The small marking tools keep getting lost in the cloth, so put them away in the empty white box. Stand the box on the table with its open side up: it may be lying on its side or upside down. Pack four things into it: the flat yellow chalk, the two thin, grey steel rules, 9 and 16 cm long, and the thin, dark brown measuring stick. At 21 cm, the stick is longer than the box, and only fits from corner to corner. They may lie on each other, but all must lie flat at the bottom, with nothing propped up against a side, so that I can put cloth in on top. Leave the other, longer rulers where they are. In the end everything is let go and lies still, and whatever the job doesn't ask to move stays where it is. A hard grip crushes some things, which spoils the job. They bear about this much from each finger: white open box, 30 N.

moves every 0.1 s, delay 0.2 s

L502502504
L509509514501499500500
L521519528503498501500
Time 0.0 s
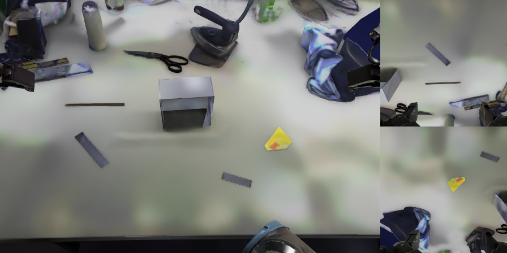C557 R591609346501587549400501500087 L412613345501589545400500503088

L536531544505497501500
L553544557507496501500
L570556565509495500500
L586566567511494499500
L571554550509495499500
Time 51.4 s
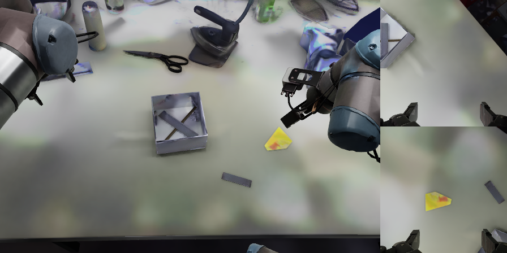C557 R570660359490596525417506444087 L421640362500600500437500422087

R427617454487458488500
R441595459489465490500
R442595448489464490500
R451582446490467491500
R462567452492473493500
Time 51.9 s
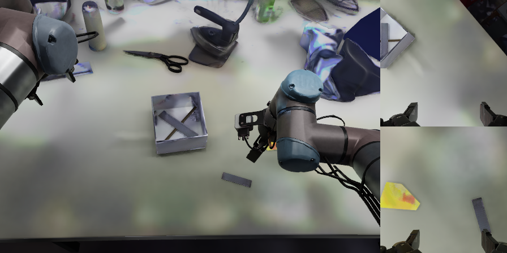C557 R550691351494599509445504417087 L421640362500600500437500422087

R474547464494480495500
R485528477497488497500
R492515487498493498500
R496507493499497499500
R498504497
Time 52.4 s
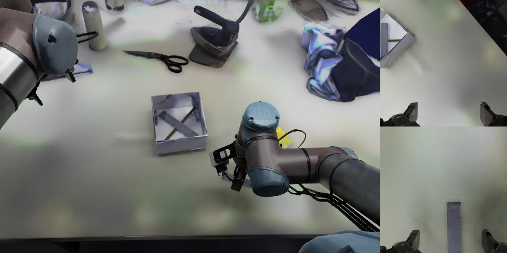C557 R539709339499600500468500405087 L421640362500600500437500422087

R499502498
hold
hold
hold
hold
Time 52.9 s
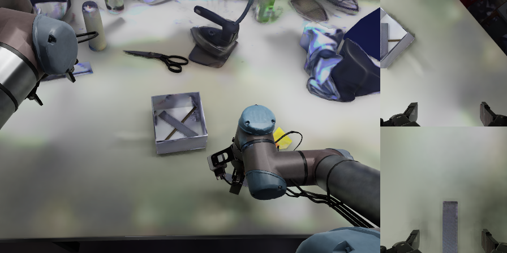C557 R539710338500600500470500405087 L421640362500600500437500422087

hold
R501500500500500500460
R502501500500500500460
R502502500500501500460
R502503500
R502503500500501500466
R502504500500500500483
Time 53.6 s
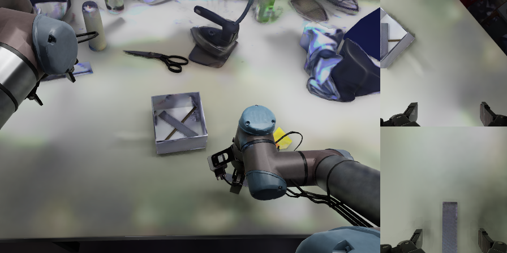C557 R539710338500600500470500405071 L421640362500600500437500422087

R501504500
R501504500
R500504500
R500504500
R500503500
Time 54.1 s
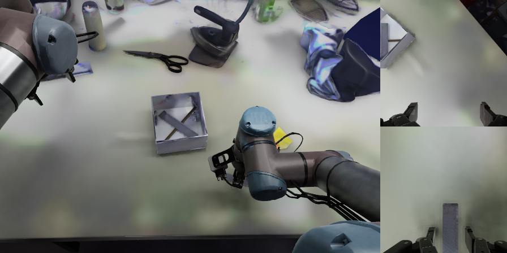C557 R539711338500600500469500405046 L421640362500600500437500422087

R500503500
R500502500
R500502500
R500502500
R500502500
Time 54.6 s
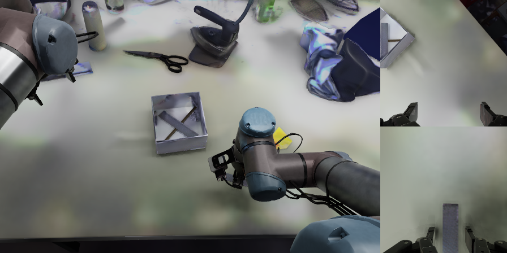C557 R539712338500600500469500405046 L421640362500600500437500422087

R500502500
R500502500
hold
R500502500
hold
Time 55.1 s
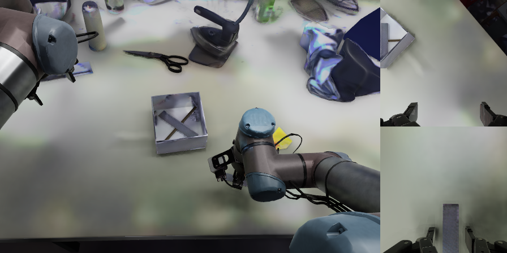C557 R539713338500600500469500405046 L421640362500600500437500422087

hold
R500501500
R500501500
R500502500
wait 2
R500500500
